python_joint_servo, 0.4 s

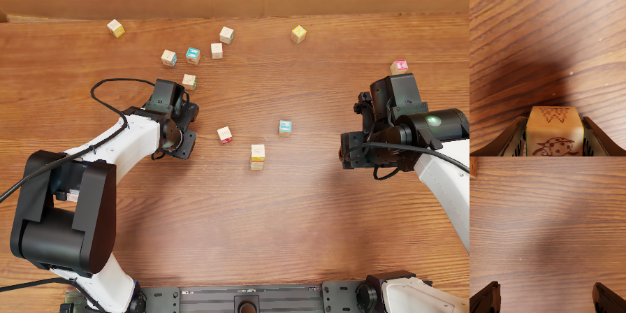R joints 6 80 62 -60 1 6, 283 -226 154, 24 -1 -97, 1 -100 1, 63. L joints -13 109 61 -29 1 7, 364 158 22, 23 -9 -97, -35 -94 1, 31. Camera 66 34 790, 32 -1 -95, -3 -100 0
right.servo_j([0.100, 1.392, 1.089, -1.055, 0.021, 0.101])
right.gripper.move(0.063)
left.servo_j([-0.224, 1.902, 1.071, -0.505, 0.022, 0.120])
left.gripper.move(0.031)

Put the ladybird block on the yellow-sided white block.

right.gripper.move(0.064)
left.servo_j([-0.229, 1.869, 1.102, -0.560, 0.014, 0.113])
left.gripper.move(0.019)
